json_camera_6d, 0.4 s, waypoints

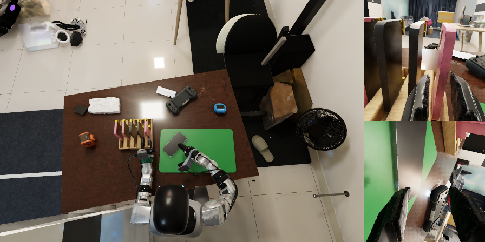R -1 147 1099, -65 -31 69, -43 -59 -68, 44. L -197 96 1087, -8 -97 23, 100 -7 2, 26. Camera 1151, -1 -35 -94
{"right": {"position": [-0.001, 0.147, 1.099], "rotation": [-0.623, 0.741, -0.251, -0.434, -0.594, -0.677], "gripper": 0.044}, "left": {"position": [-0.197, 0.096, 1.087], "rotation": [-0.002, -0.226, -0.974, 0.997, -0.075, 0.015], "gripper": 0.026}}

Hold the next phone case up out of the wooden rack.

{"right": {"position": [0.001, 0.141, 1.079], "rotation": [-0.633, 0.729, -0.261, -0.433, -0.612, -0.662], "gripper": 0.046}, "left": {"position": [-0.208, 0.104, 1.083], "rotation": [-0.003, -0.226, -0.974, 0.997, -0.071, 0.013], "gripper": 0.026}}
